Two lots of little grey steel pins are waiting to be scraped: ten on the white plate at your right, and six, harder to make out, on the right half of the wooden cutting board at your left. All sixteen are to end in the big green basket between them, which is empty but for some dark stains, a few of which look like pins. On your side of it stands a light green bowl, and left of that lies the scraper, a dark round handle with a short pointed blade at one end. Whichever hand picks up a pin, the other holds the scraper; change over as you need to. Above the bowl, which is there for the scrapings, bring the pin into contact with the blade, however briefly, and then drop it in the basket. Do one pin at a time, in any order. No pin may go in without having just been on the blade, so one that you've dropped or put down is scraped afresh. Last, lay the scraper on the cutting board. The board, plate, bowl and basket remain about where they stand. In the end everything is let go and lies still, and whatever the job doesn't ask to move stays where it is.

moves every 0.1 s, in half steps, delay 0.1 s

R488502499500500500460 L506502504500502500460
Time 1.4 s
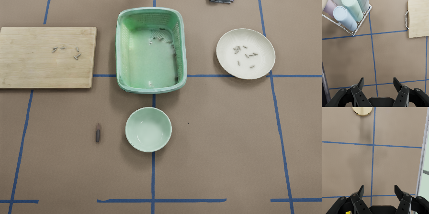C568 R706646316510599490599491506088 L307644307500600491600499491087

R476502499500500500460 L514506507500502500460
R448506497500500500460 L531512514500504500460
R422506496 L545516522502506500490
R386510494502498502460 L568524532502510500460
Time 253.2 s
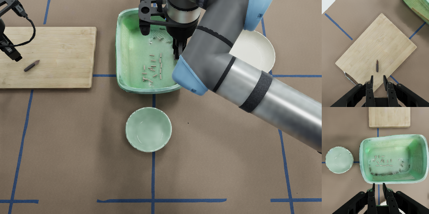C568 R520664355501600500500500600026 L398674361500600500570500428034

hold
hold
hold
hold
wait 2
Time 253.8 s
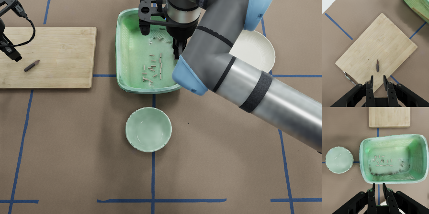C568 R520664355501600500500500600026 L398675361500600500570500428034

hold
hold
hold
hold
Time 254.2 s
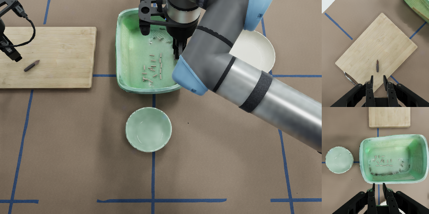C568 R520664355501600500500500600026 L398675361500600500570500428034

hold
hold
hold
hold
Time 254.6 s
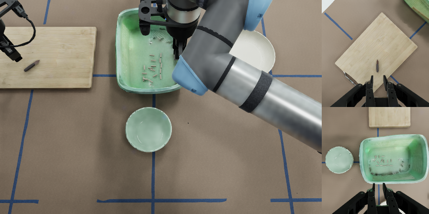C568 R520664355501600500500500600026 L398675361500600500570500428034

done
